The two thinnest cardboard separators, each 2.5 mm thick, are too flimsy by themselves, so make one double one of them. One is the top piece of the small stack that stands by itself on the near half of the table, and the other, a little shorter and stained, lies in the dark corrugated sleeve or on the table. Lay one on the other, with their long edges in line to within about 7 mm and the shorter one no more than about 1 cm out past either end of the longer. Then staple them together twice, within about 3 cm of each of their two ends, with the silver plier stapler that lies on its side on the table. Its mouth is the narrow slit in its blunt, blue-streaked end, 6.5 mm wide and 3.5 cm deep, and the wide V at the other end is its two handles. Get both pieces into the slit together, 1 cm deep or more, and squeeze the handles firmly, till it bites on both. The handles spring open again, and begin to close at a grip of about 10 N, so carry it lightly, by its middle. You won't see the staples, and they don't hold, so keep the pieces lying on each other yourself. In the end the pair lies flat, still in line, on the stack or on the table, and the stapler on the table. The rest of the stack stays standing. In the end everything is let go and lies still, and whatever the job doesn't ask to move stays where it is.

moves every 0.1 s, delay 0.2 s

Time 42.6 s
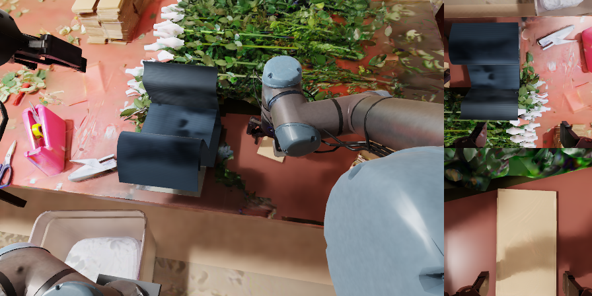C560 R522687353500600499592500460088 L426583342509588547402501518087

R501506500
R501506500
R501506500
R501506500
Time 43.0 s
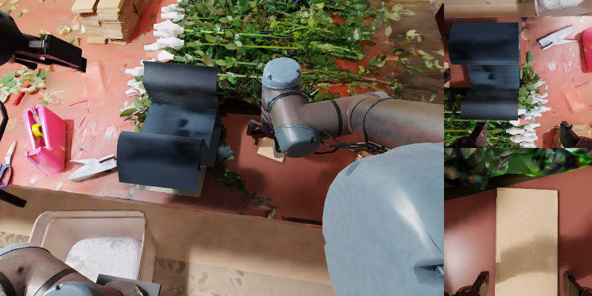C560 R522688353500600499592500460088 L426583342509588547402501518087

R501506501
R501506501
R501506501
R501505500
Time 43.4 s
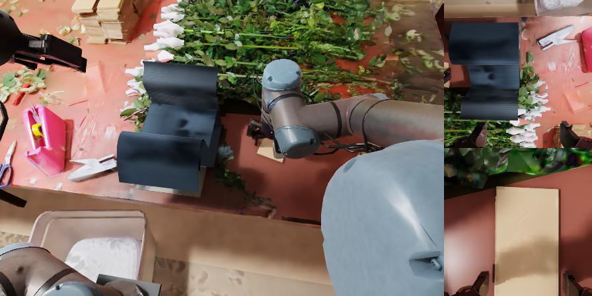C560 R522690353500600499592500460088 L426583342509588547402501518087

R501504500
R501503500
R501502500
R501502500
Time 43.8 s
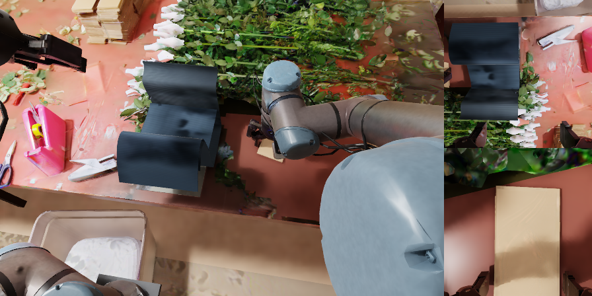C560 R522690353500600499592500460088 L426583342509588547402501518087

R501502500
hold
hold
hold
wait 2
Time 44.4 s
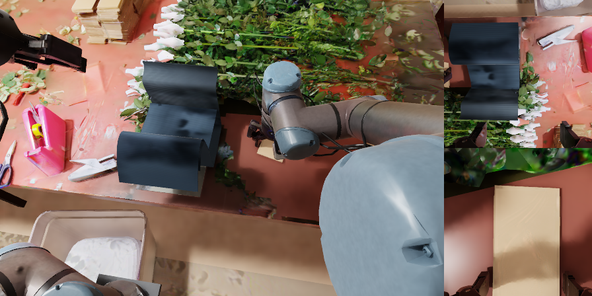C560 R522691353500600499592500460088 L426583342509588547402501518087

hold
R500499500
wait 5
R500499501
hold
hold
hold
hold
R500499501501500500472
R500499500501500500472
R500500500500500500472
hold
R500501499500500500484
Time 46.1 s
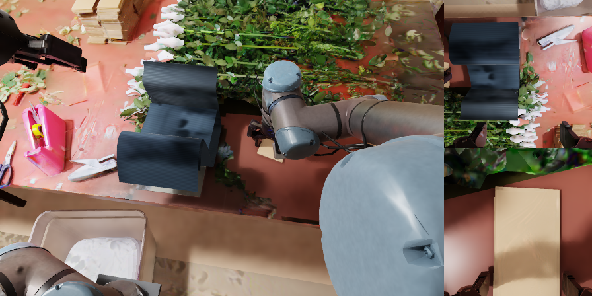C560 R522691354500600500592500460082 L426583342509588547402501518087

R500501499500500500484
R500501499500500500484
hold
hold
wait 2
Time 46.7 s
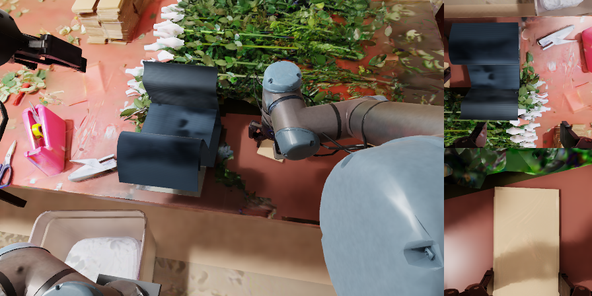C560 R522691353500600500592500460077 L426583342509588547402501518087

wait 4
R500494500
R500488500
R500482500
R500477501
R500480502
R500485502
R500491503
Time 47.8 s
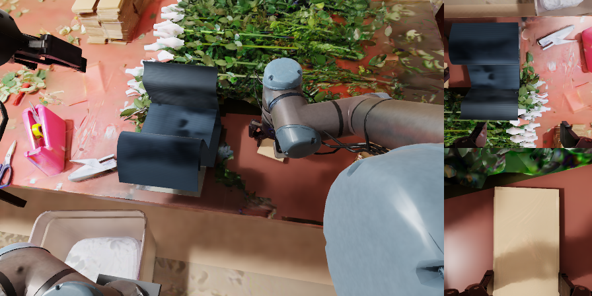C560 R522688353500600499592500460077 L426583342509588547402501518087

R500494503
R500497503
R500499502
hold
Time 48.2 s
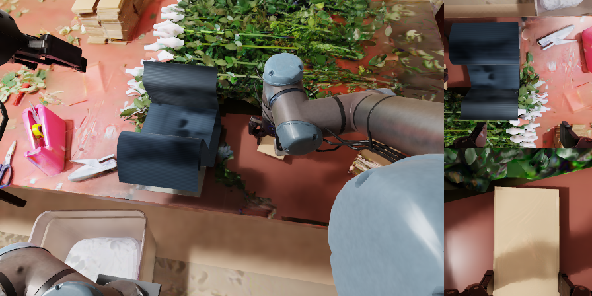C560 R522685353500600499592500460077 L426583342509588547402501518087

hold
hold
hold
hold
hold
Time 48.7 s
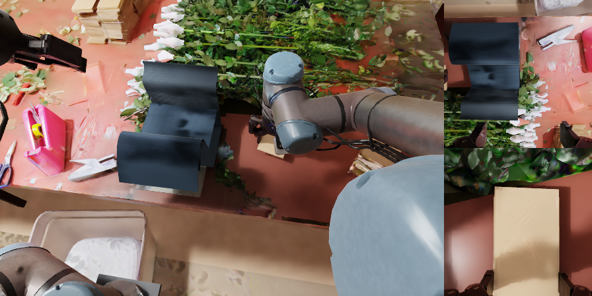C560 R522684353500600500592500460077 L426583342509588547402501518087

R500501499
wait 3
R499495495499505499490
R499490492499510498490
R499485489499515497490
R498486491499514498490
R499484491499516498490
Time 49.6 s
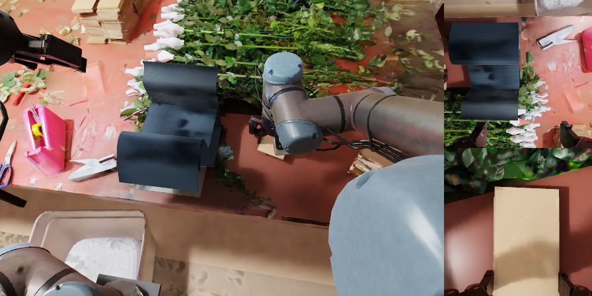C560 R523684352500600499590499457077 L426583342509588547402501518087

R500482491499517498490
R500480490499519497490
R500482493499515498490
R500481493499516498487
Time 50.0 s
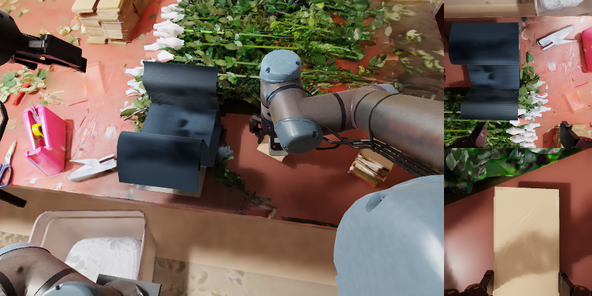C560 R523681350502600497584497445075 L426583342509588547402501518087

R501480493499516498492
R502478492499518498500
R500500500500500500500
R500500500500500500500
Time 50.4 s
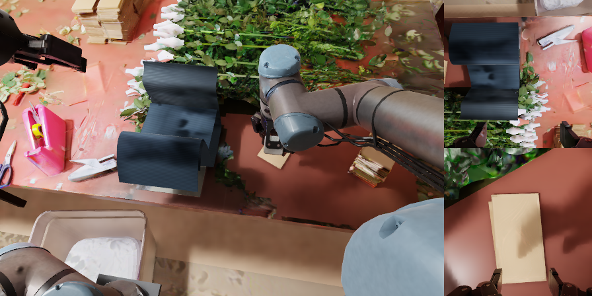C560 R523677347504600495575494434060 L426583342509588547402501518087

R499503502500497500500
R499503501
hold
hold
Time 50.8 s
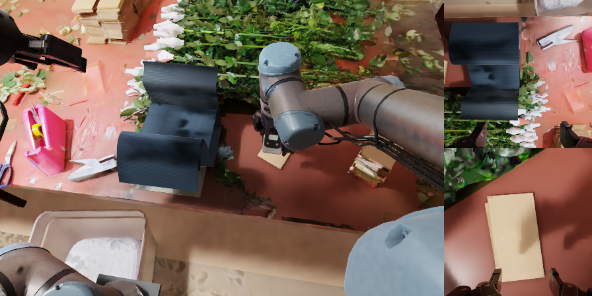C560 R523676347504600495574494433060 L426583342509588547402501518087

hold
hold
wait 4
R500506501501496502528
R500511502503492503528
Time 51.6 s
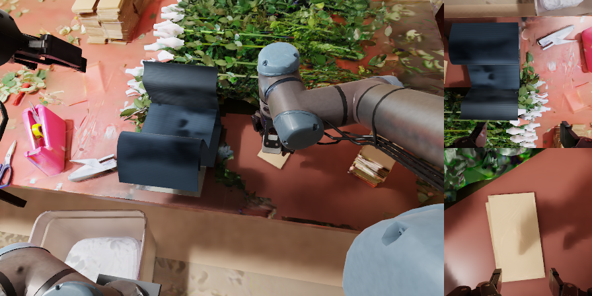C560 R523676347504600495574493433060 L426583342509588547402501518087

R500513502503491503528
R501516502503490503527
R501516503503489503514
R501517503503489503500
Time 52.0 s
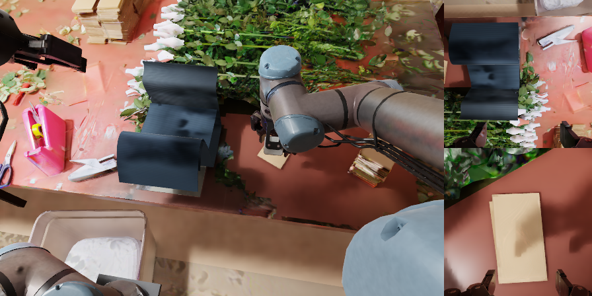C560 R523678348503600497577496436081 L426583342509588547402501518087

R501516502502492503500
R500516502501495502500
R500515501500497501500
R500514501
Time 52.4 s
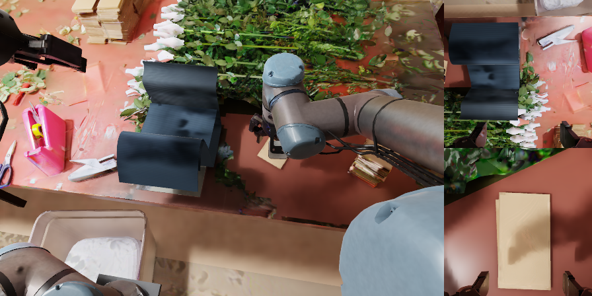C560 R523682349500600499582499443088 L426583342509588547402501518087

R501513500
R501511500
R501510500
R501509500
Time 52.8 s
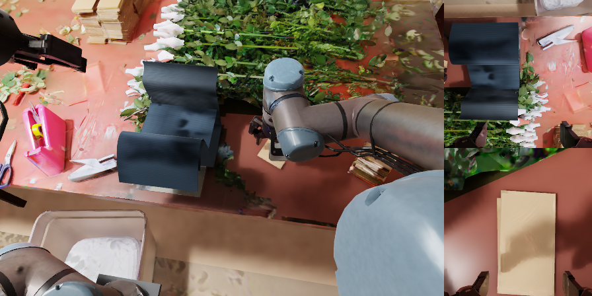C560 R522685349500600500583500445088 L426583342509588547402501518087

R501509500
R501508500
R501506500
R501506499
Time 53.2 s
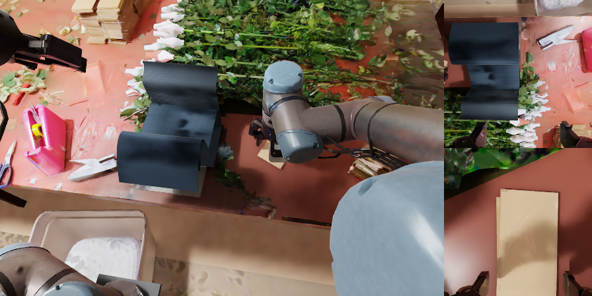C560 R522687349500600500583500445088 L426583342509588547402501518087

R501505499
R501505499
R501505499
R501505499
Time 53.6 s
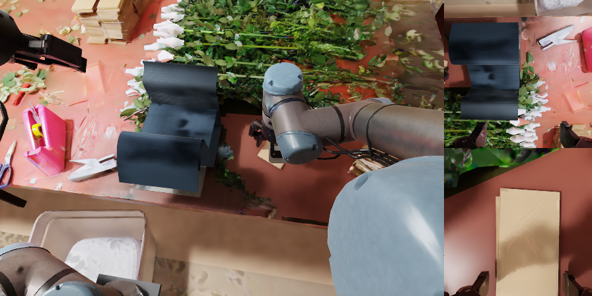C560 R522688349500600500583500445088 L426583342509588547402501518087

R501505499
R501505499
R501505499
R501505499
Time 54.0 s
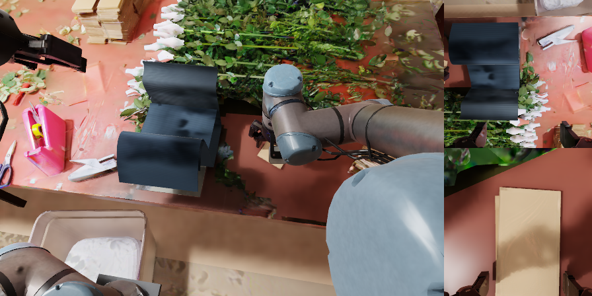C560 R522689349500600500583500445088 L426583342509588547402501518087

R501506499
R501506499
R501505499
R501504499
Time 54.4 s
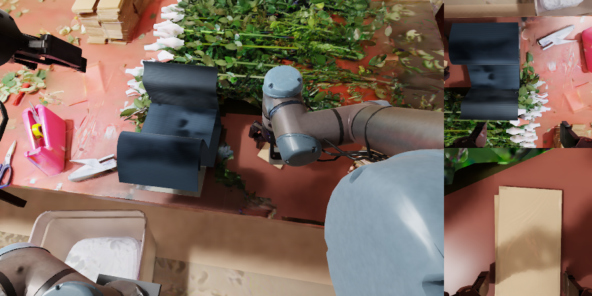C560 R522690349500600500583500445088 L426583342509588547402501518087

R501503500
R501502500
hold
hold
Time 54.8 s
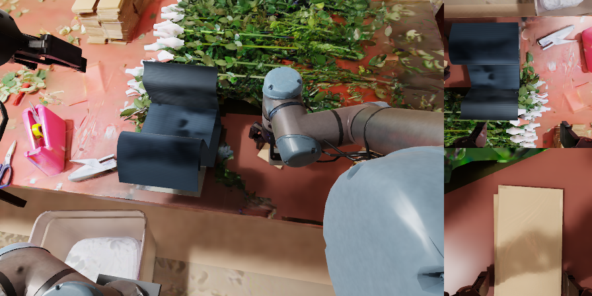C560 R522691349500600499583500445088 L426583342509588547402501518087

hold
hold
hold
R500499499
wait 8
R500499500
hold
hold
hold
hold
hold
R500500500501500500472
R500500500501500500472
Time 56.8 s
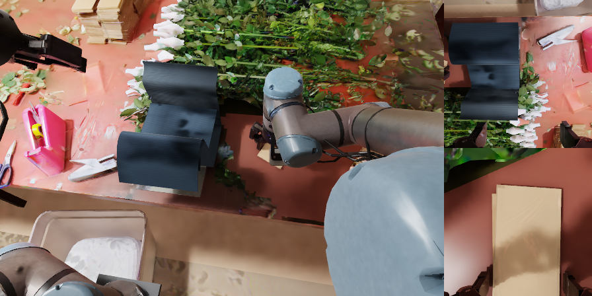C560 R523691349500600499583500445088 L426583342509588547402501518087

R500500500501500500472
hold
R500500500500500500484
R500500500500500500484
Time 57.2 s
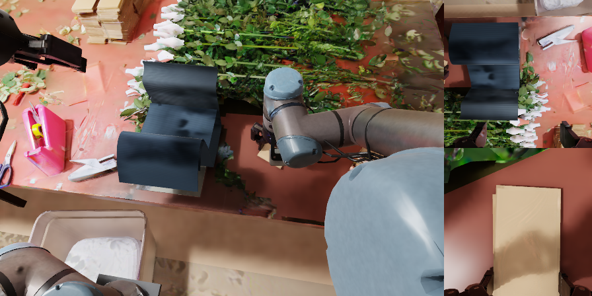C560 R523691349500600500583500445077 L426583342509588547402501518087

R500500500499500500484
hold
hold
hold
hold
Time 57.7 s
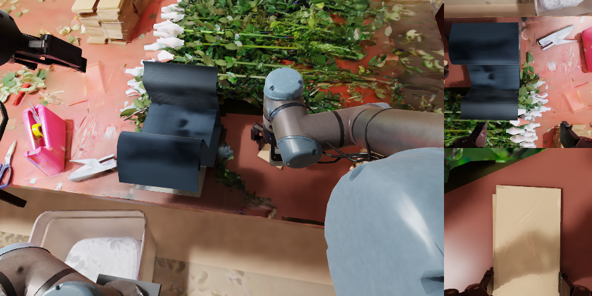C560 R523691349500600500583500445077 L426583342509588547402501518087

hold
hold
hold
hold
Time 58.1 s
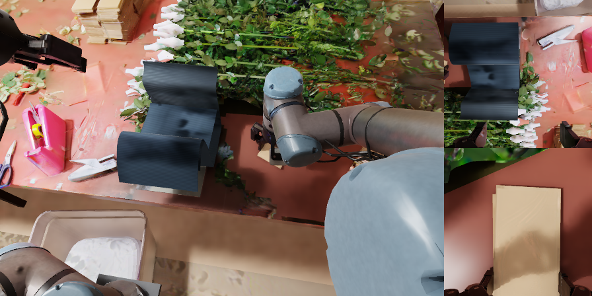C560 R523691349500600499583500445077 L426583342509588547402501518087

R500497500
R500494500
R499490496
R499485492
R498482489
R498482486
R498486489
R499490492
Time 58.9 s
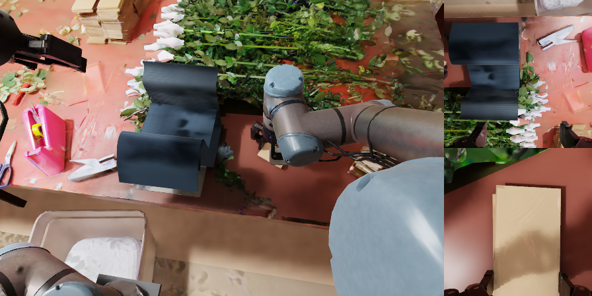C560 R523688348500600499583500445077 L426583342509588547402501518087

R499494495
R499497497
R499498498
hold
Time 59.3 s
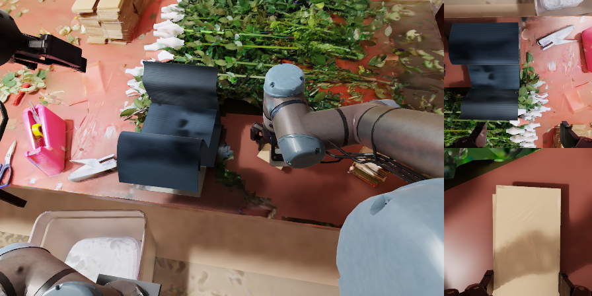C560 R522686346500600499583500445077 L426583342509588547402501518087

hold
hold
hold
hold
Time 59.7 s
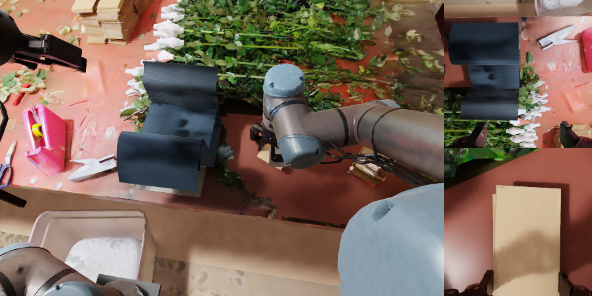C560 R522685345500600499583500445077 L426583342509588547402501518087

R500498499500503500490
R500495498500505499490
R499489496499510499490
R499484495499514498490
R499485496499513498490
R499482496499514498490
R500480496498515498490
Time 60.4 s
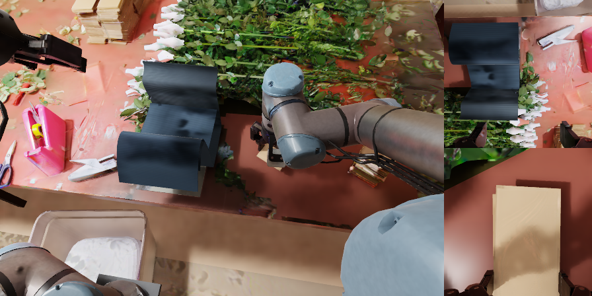C560 R522683344501600499579499439077 L426583342509588547402501518087

R501478496498517498490
R501481497498515498490
R502480497498516498490
R502479497498517498490
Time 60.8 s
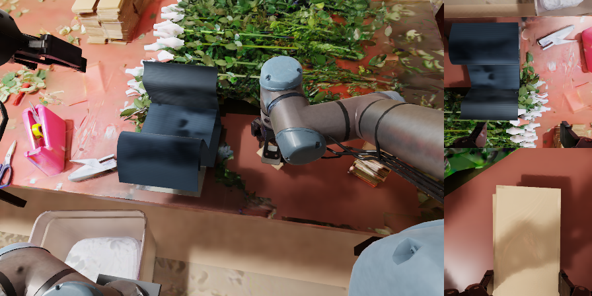C560 R522679343502600497571496429077 L426583342509588547402501518087

R503478498498518498490
R503481498498515498490
R504480499498516498490
R505479499498516498490
